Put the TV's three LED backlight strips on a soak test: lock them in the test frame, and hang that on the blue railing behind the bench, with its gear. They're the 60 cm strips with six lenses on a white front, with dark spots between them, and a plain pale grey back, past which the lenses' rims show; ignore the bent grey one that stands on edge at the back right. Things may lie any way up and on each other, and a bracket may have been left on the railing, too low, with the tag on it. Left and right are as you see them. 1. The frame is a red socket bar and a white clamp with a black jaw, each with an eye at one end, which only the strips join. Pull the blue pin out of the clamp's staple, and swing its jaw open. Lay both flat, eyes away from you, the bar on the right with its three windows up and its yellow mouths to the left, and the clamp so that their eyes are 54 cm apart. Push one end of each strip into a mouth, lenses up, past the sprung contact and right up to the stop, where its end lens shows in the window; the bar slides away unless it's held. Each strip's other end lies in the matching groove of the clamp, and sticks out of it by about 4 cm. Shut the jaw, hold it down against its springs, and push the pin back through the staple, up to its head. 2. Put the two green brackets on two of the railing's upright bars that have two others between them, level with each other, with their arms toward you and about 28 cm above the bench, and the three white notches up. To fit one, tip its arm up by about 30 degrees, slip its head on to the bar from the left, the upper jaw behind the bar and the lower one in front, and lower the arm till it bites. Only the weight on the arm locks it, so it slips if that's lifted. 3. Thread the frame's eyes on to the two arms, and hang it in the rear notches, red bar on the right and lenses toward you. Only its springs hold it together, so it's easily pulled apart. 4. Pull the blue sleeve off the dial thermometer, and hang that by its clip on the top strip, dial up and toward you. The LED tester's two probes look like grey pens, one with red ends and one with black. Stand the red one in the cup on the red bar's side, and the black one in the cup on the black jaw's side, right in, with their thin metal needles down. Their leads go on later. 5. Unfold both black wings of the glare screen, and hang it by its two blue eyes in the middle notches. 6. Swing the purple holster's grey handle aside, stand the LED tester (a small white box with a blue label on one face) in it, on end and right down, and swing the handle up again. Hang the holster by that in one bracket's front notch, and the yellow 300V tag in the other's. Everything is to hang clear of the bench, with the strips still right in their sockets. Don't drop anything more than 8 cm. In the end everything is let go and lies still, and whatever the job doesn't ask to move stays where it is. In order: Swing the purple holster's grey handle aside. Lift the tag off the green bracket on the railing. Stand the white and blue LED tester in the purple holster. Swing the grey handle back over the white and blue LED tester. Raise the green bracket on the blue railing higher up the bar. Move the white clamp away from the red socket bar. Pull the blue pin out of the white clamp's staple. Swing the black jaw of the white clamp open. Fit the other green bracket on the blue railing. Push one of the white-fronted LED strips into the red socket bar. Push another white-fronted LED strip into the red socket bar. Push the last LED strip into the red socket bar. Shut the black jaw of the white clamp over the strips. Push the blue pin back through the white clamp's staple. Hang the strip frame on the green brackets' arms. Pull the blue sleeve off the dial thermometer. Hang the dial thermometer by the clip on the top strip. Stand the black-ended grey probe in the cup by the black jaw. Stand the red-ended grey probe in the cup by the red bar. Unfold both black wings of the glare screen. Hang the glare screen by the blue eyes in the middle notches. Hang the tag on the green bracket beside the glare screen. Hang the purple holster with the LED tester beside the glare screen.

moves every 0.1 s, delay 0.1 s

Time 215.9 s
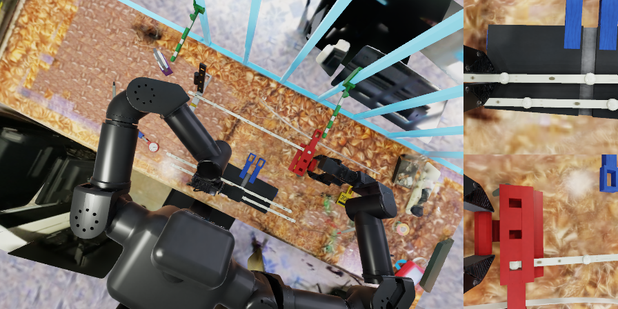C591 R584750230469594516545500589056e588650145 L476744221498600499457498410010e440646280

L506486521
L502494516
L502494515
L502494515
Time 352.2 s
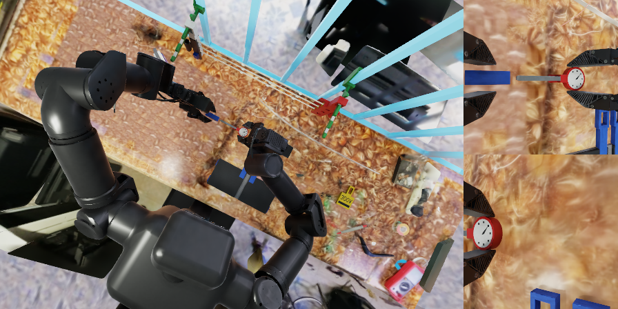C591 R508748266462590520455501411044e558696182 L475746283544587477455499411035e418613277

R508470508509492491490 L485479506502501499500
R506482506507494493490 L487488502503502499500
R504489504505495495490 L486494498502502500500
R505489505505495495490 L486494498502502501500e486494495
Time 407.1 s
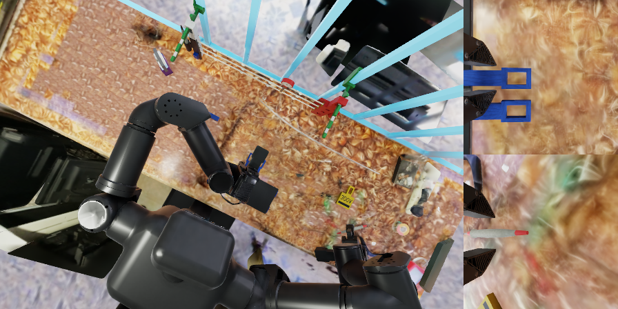C591 R629747158548587513474500597041e576611172 L513749228509598516589500454032e452657274

R501503500 L500502501
R501502501 L500502500
R501502501 L500502500
R501502501 L500502500
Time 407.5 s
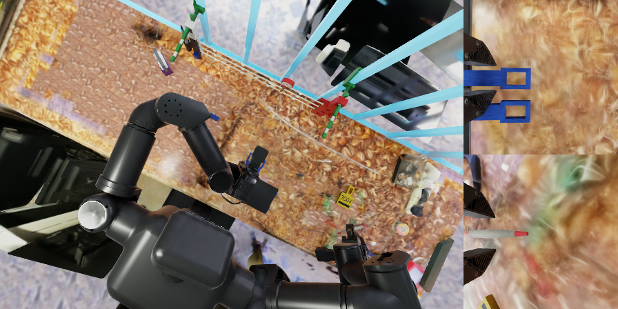C591 R629748159548587514473500596041e577611172 L513749229509598516589500454032e452657274

hold
hold
hold
hold
R500500500500500500460 L500500500500500501483
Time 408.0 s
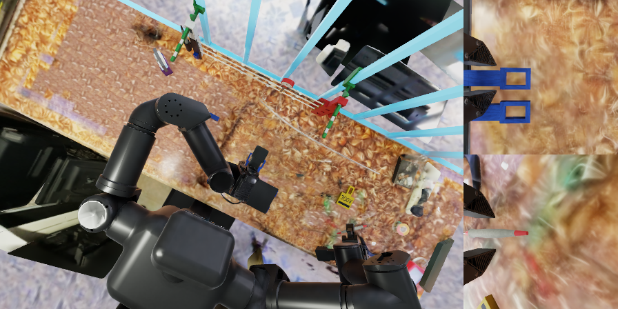C591 R629748159548587514473500596041e577612172 L513749229509598516589500454032e452658274

R500500500500500500460 L500500500500500501483
R500500500500500500470 L500500500500500500488
R500500500500500500490 L500500500500500500494
R500500500500500500491 L500500500500500500494
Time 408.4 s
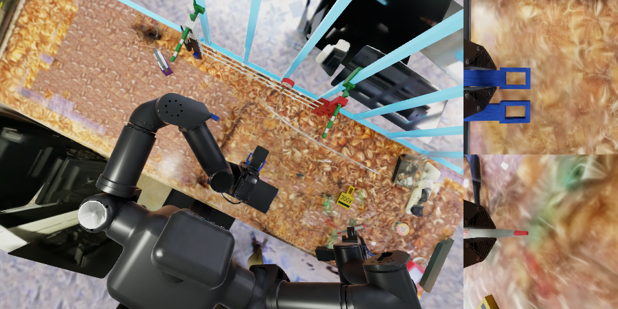C591 R629748159548587514473500596011e577612172 L513750229508598516588500453022e452658274

R500500500500500500491 L499500500500500500494
L499500500500500500504
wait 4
L499493500496500494500
L499485501493500487500
L497481503491499484500
L496481504491499484500
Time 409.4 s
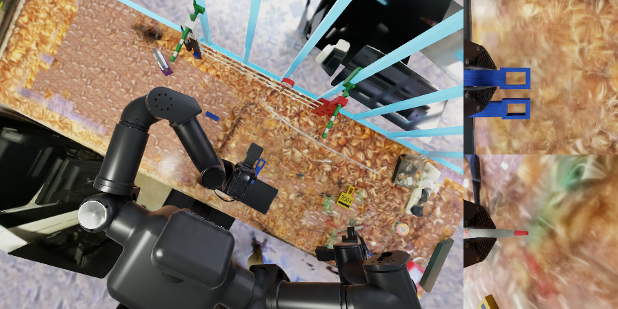C591 R629748159548587514473500596011e577612172 L513745228523597507587483453022e441657278

L494481505492499485500
L493481505492499485500
L492482506492500485500
L490483507492499485500
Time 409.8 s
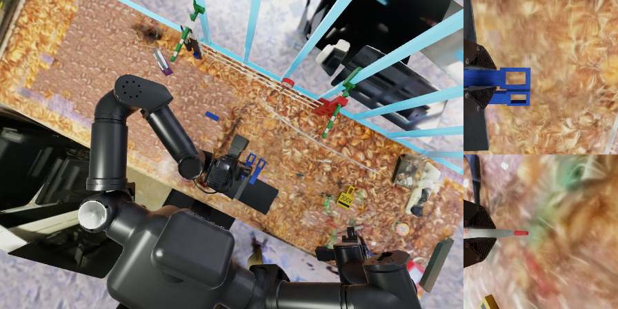C591 R629748159548587514473500596011e577612172 L512737229545589496580458457022e420657282

L489484508492499485500
L488484508492499485500
L486486510492498486500
L486486511492498486500
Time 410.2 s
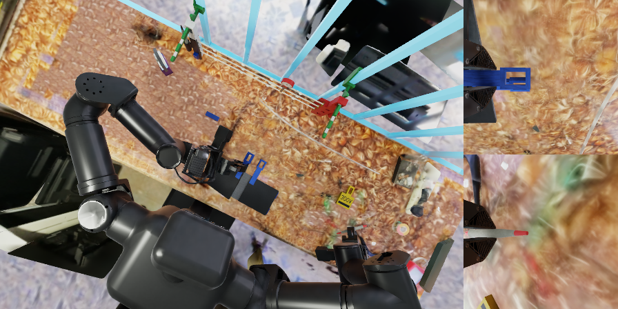C591 R629748159548587514473500596011e577612172 L508730230564576485568436463022e397656280

L486487511492499485500
L485488512492499485500
L484491514492498486500
L484492515492498486500
